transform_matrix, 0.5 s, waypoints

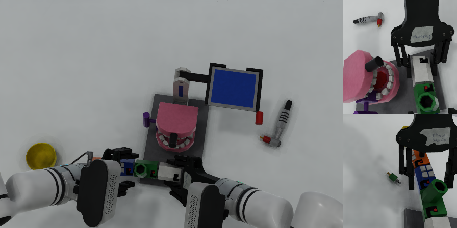R 312 18 56, 40 60 -69, 90 -11 42, 29. L 310 99 77, 33 -50 -80, -89 10 -44, 43. Camera 91 13 1029, 33 1 -94, 3 -100 0
right matrix: -0.180 0.901 0.396 0.312 0.791 -0.107 0.602 0.018 0.585 0.421 -0.693 0.056; gripper: 0.029
left matrix: -0.299 -0.894 0.333 0.310 -0.862 0.104 -0.495 0.099 0.408 -0.435 -0.802 0.077; gripper: 0.043

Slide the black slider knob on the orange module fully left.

right gripper: 0.000
left matrix: -0.252 -0.904 0.346 0.316 -0.907 0.097 -0.409 0.168 0.336 -0.417 -0.844 0.099; gripper: 0.032
